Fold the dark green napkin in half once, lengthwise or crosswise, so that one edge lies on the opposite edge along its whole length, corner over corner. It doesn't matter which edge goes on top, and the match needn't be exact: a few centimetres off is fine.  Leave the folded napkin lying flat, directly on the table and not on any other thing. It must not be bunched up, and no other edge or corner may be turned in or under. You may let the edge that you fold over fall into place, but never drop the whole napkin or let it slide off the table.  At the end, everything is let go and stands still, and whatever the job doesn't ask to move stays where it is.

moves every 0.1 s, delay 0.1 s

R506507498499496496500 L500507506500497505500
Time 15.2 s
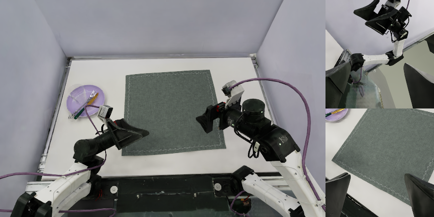C560 R543665346444540572583519553091 L485670326588465531484415449092

R511515497497492492500 L501514511499494510500
R519527494495486486492 L501526518500490519492
R521535490494480481492 L501535524500487526492
R520543486492474477489 L498541527503486534489
R518548484490469475494 L496547527504487540494
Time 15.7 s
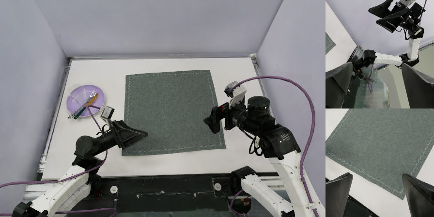C560 R551672347447550568582510556083 L486678329591480538501413451084

R516549483490468476491 L492556523504490545491
R515547483491468477495 L488560517504494547494
R513544483492469478492 L485558509505499548492
R513543483492470479495 L482556505506503549495
R513542485492472480492 L479550499507509548492
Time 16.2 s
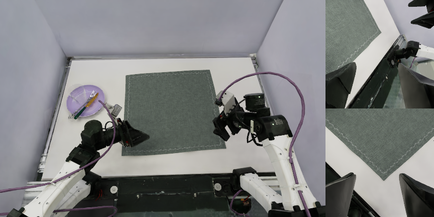C560 R559689344450574545563496577071 L483695336586524545547426451072

R514541487492475480495 L476544496508513547495
R515540488493477480493 L474538494508517545493
R515539489493478480500 L474533493508520544500
R513537490494478480493 L474529493508523542493
R512537491493479480495 L474525494507525540495
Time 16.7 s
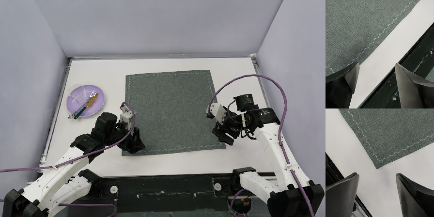C560 R564704342460588525539492592061 L476712333567566533569461440062

R511537492493480481493 L475521496506528538493
R511536494494481481500 L476519497505529537500
R510534496495482482494 L478516498504531535494
R509533497495482482500 L480514499503533533500
R509533498495483483494 L482515500501534532494
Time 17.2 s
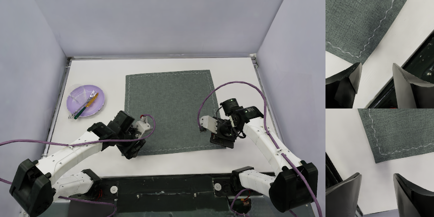C560 R566717340477597509516495599052 L469724330537592514556490418053

R508533499495483483500 L484515501499534531500
R507529499496485485495 L488513502498532527495
R506524499497486486500 L490510504497529523500
R505518499498489489500 L493505505498523517500
R505514498498491491500 L496502505499518512500
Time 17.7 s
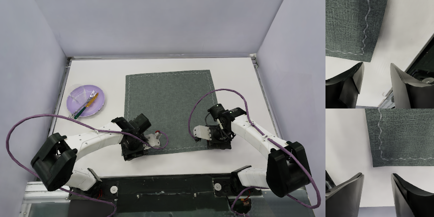C560 R568728340494600501498499600045 L465732329506600500523499403046

R505509497498494494500 L498497504500512507500
R504505495498496496500 L499495504500508504500
R504503494497497497500 L500493504500505502500
R503503493497497498500 L501493503500504502500
R503503492496498498500 L501493503500503502500
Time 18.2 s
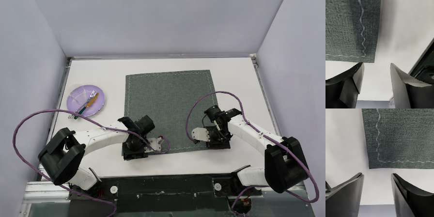C560 R568731341498600502494498600045 L464733329500600498512499401046

R503503492496498498500 L501494502
R503503492496498498500 L502494502
R503503492496498498500 L502494502
R503502492496498498500 L502494502
R503502492496498498500 L502494502
R503502492496498498500 L502494502
R503502492496498498500 L502494502
R503502492496498498500 L501494502
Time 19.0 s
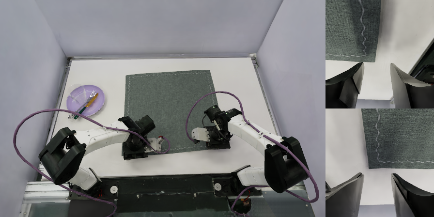C560 R568731341498600502493498600045 L464733330499600499511499401046

R503502493497498498500 L500497500
R502502494497498498500 L498499499
R502501494498499499500 L499499499
R502501494
R502501494
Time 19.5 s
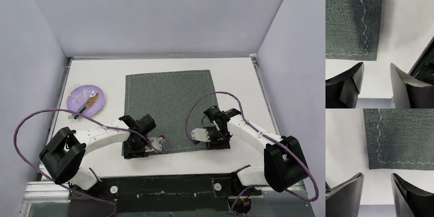C560 R568731341499600502492498600045 L464732330498600499510499400046

R502500495
R502500496
R502500496
R502500496
R502500496
R502500496
R502499496
R502502495 L500503500
R501504494 L500506500
R501506494499501500500 L499509500500501500500
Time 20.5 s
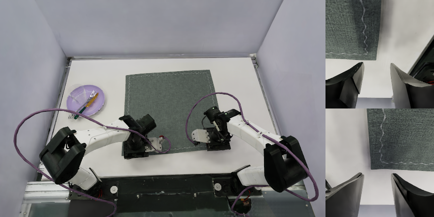C560 R569732340500600500491500600045 L464732330498600498510499400046

R500506496 L500511500
R498506498502502501500 L499513500500502499500
R497506499502503501500 L498515499
R497507499502503501500 L497517498
R497506500503504501500 L497517498500502500500
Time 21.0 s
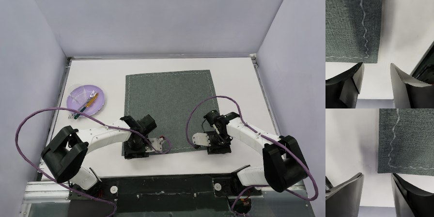C560 R569735337501600497491503600045 L465734330498600498508499400046

R498507500503504501500 L497517499
R498507501503504501500 L497516499
R497507503503503501500 L497516498
R497507505503503501500 L497515498
R497508504502502501500 L497516498
